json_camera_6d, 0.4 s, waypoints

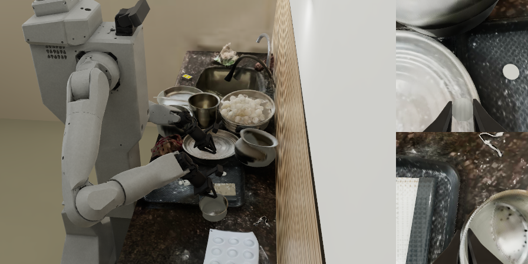R 63 250 1780, 61 64 47, 4 56 -83, 8. L 72 85 2057, 67 67 32, -17 55 -81, 21. Camera 1299, 0 -83 -56
{"right": {"position": [0.063, 0.250, 1.780], "rotation": [0.789, -0.526, -0.316, 0.044, 0.561, -0.827], "gripper": 0.008}, "left": {"position": [0.072, 0.085, 2.057], "rotation": [0.722, -0.493, -0.485, -0.170, 0.554, -0.815], "gripper": 0.021}}

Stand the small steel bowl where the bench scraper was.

{"right": {"position": [-0.022, 0.290, 1.721], "rotation": [0.787, -0.470, -0.399, -0.082, 0.562, -0.823], "gripper": 0.000}, "left": {"position": [0.069, 0.120, 2.016], "rotation": [0.705, -0.433, -0.562, -0.296, 0.540, -0.788], "gripper": 0.007}}
